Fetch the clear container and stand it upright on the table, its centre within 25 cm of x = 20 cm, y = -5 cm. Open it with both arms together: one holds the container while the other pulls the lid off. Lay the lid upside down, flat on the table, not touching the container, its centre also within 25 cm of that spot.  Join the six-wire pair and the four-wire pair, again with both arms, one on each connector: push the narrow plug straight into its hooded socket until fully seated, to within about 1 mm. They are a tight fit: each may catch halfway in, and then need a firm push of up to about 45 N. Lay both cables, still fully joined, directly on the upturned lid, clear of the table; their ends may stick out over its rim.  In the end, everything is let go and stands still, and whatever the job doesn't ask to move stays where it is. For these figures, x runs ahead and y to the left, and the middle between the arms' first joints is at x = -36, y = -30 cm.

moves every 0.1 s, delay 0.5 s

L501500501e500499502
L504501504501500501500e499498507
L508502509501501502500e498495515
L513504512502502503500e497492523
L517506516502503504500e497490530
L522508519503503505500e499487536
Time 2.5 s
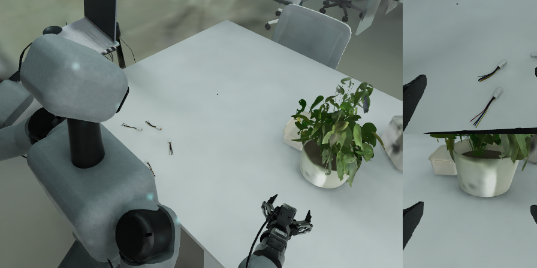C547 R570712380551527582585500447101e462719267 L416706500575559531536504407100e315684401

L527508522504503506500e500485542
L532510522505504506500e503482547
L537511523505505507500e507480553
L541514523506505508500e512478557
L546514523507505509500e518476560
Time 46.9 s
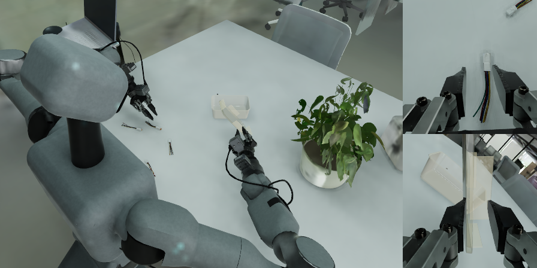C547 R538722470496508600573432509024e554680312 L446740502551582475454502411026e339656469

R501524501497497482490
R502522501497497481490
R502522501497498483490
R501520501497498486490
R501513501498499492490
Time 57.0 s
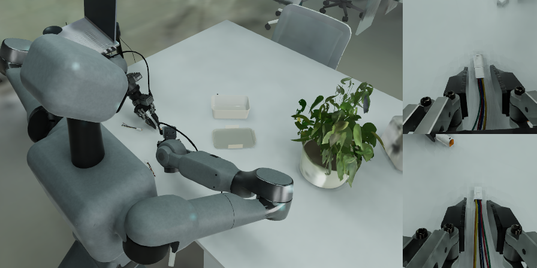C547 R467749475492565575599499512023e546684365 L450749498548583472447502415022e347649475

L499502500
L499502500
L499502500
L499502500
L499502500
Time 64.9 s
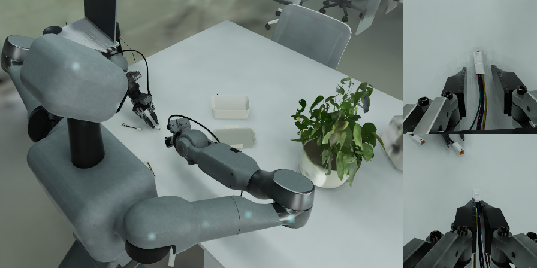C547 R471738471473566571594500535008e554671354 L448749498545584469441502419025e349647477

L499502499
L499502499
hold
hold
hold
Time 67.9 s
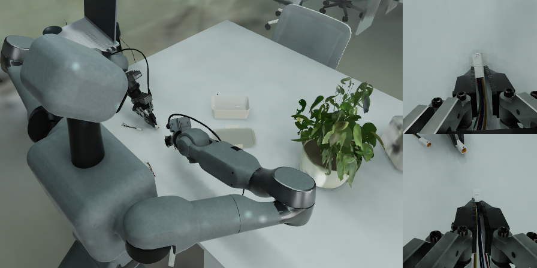C547 R470736470470565569592500539008e554668353 L449746496544584467440500420009e349647476

R510491497501494499493 L519477480501506498491
R509492496500494499493 L519477479500506498491
R508491495500493500493 L520476477500506499491
R508490497500494499493 L519478479500506499491
R509488497500497499493e499479495 L516477481500505499491
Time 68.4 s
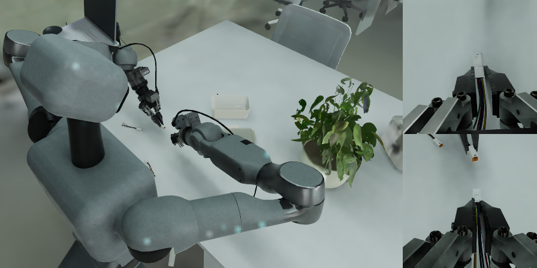C547 R473730468461565565586501551008e556658349 L458736486540584463432501427009e353642478

R507483495500497500493e498476493 L515475482500504499491
R508479495 L516471482500503498491
R508478495500499500493 L514471483500503499491
R504487497 L509481489
R500495499 L505490495
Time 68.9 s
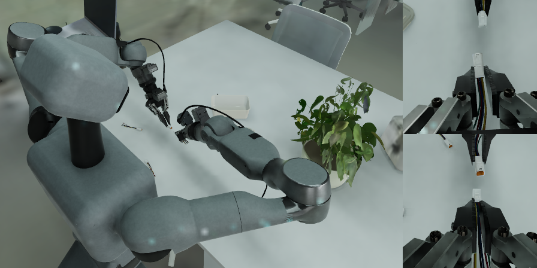C547 R476724466454565561579500561008e556650345 L466727476537583459425501434009e357637479

L502496497
L502496497
L502496498
L502496498
L501497498
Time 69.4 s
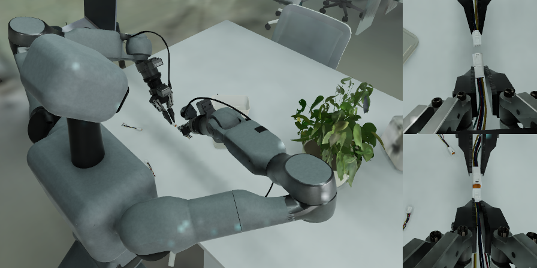C547 R479716464452565560578499563008e556643342 L470717470536583458423501436009e360633479

L501498499
hold
hold
hold
hold
R501501501
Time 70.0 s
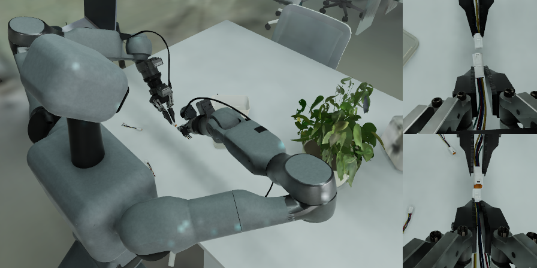C547 R479716464452565560578499563008e556643342 L471717470536583458423502437009e360633479

R503503503
R503502503
R502501501
R498500502
R496499505
R497499505e497491507
R498498505501499500493e497491506
R497498506
R497498505 L500500498
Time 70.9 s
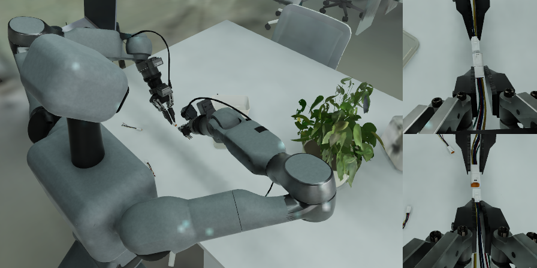C547 R479717464452565559578500563008e556643342 L471716470536583458423502437009e360633479

R498497504 L501499497
R498497503 L501499496
R498497503 L501499496
R498497502 L501499496
R498497502 L501499496
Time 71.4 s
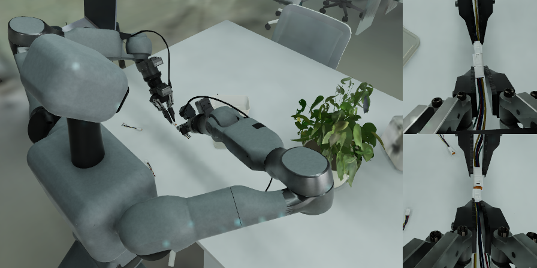C547 R478717466452565559577500564008e555641345 L471717471536583458423502436009e360633479

R498497502 L501499496
R498496502 L501499496
R498496502 L501499496
R498497502 L501499496
R498497502 L501499496
R498496502 L501499496
R498496502 L501499496
R498497502 L501499496
R502497498 L501499496
R504497495 L501499496
R505498495 L500499496
R503498497
R502497499
R501497500e498492501 L500501502
R501498500e498493501
R499499502
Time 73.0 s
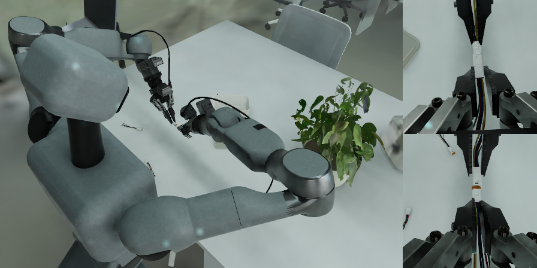C547 R479717465452565559577500564008e555641344 L471716470536583458423502437009e360633479

R496499505
R496499507
R496499507
R498499505
R499498503 L500499498
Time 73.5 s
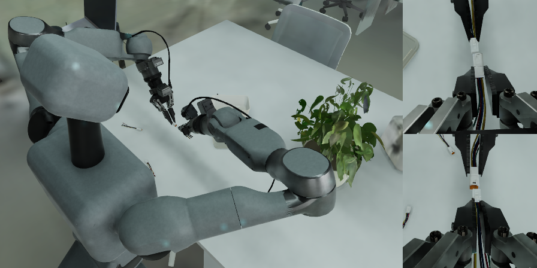C547 R479716464452564559577499564008e555639343 L471716469536583458422502437009e360633479

R500497502 L500498498
R500497502 L500499498
R500497502 L500499498
R500498502 L500499498
R500498502 L500499498
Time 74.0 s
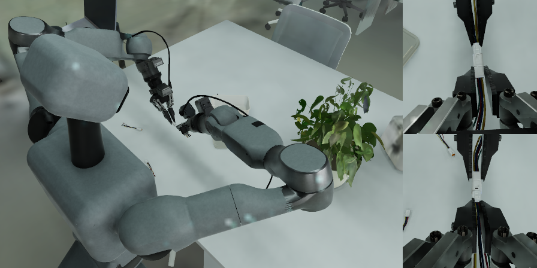C547 R478717466452565559577499564008e554639346 L471717470536583458423502436009e360633479

R500498501 L500499498
R500498501 L500499498
R500498501 L500499498
R500498501 L500499498
R500498501 L500499498
R500498501 L500499498
R500498501 L500499498
R500498501 L500500498
R496498504502500501493 L500500498
R494498505502499502493 L500499498
R493497505502499502493 L500499498
R493496507503498502493 L501498496
R491495508503498502493 L502498496
R491494507503499501493 L502497494
R491493506503498501493 L503496493
R490492506503498502493 L502496492
R491492506503498502493 L502496492
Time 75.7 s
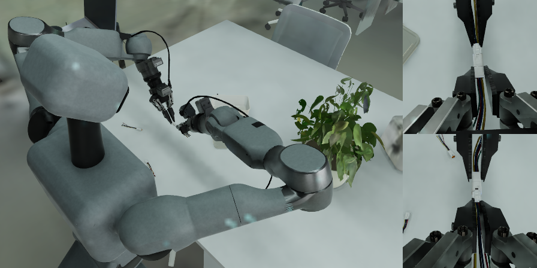C547 R477717467450564559577500564008e554640347 L470717471536584459423502436010e360633479

R492492505503499502493 L503496492
R493492504503499501493 L503496492
R493492503 L503496492
R493492503 L503496492
R493492503 L503496492
